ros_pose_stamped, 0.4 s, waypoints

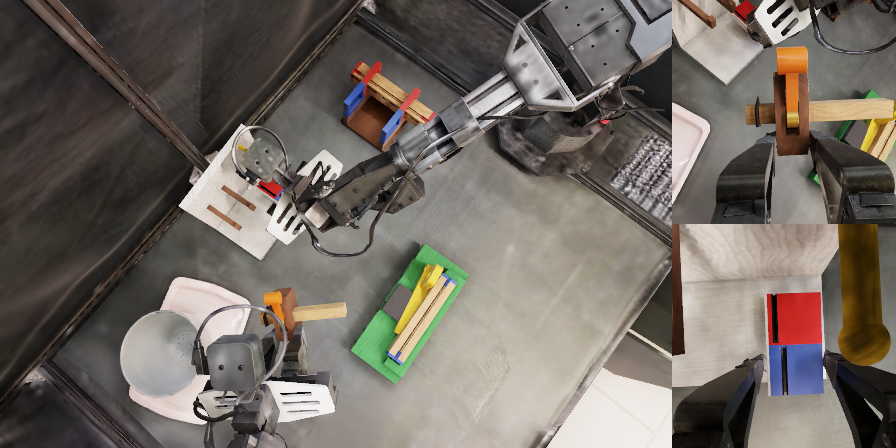R 276 -53 47, 48 5 -88, 8 -100 -1, 44. L 121 107 187, 33 -62 -71, -69 -67 26, 24. Camera 97 35 766, 12 -14 -98, -77 -64 0
right_pose: {position: {x: 0.2759, y: -0.0534, z: 0.0467}, orientation: {x: -0.968, y: -0.039, z: -0.248, w: 0.016}}
right_gripper: {position: 0.0440}
left_pose: {position: {x: 0.1206, y: 0.1068, z: 0.1869}, orientation: {x: 0.869, y: -0.315, z: 0.283, w: 0.254}}
left_gripper: {position: 0.0236}

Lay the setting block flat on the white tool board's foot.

right_pose: {position: {x: 0.2824, y: -0.0508, z: 0.0350}, orientation: {x: -0.969, y: -0.043, z: -0.243, w: 0.015}}
right_gripper: {position: 0.0000}
left_pose: {position: {x: 0.1206, y: 0.1068, z: 0.1868}, orientation: {x: 0.870, y: -0.315, z: 0.283, w: 0.254}}
left_gripper: {position: 0.0000}
